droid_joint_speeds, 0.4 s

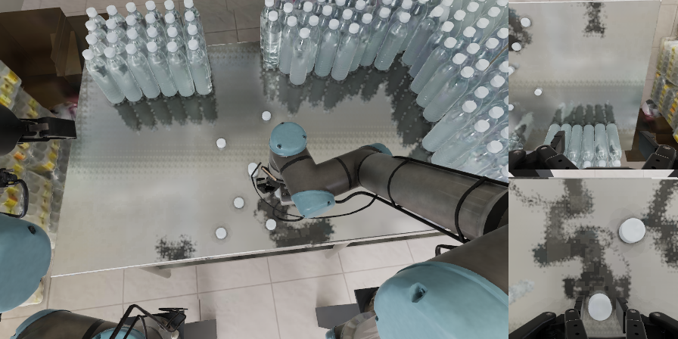R joints 105 -81 131 -140 -90 15, 368 -68 17, 0 0 -100, 0 100 0, 42. L joints 73 -126 112 -102 -82 -15, 373 363 413, 47 0 -88, 1 100 0, 87. Camera 55 27 866, 42 -3 -91, -11 -99 -2

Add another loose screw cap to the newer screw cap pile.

[0.01, -0.06, -0.04, 0.11, -0.01, 0.01, 0.83, 0.00, 0.00, 0.00, 0.00, 0.00, 0.00, 0.01]
